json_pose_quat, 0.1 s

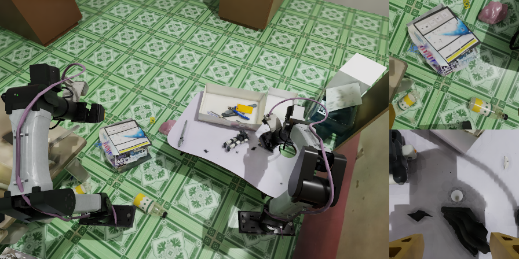R 339 -346 78, 37 19 -91, 44 -90 -1, 50. L 274 351 310, 45 -2 -89, -2 -100 1, 94. Camera -127 -47 896, 52 3 -85, 5 -100 -1
{"right": {"position": [0.339, -0.346, 0.078], "rotation": [0.050, -0.953, -0.220, -0.203], "gripper": 0.050}, "left": {"position": [0.274, 0.351, 0.310], "rotation": [0.007, 0.973, -0.006, 0.232], "gripper": 0.094}}

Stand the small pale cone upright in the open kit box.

{"right": {"position": [0.342, -0.345, 0.073], "rotation": [0.050, -0.953, -0.220, -0.202], "gripper": 0.034}}
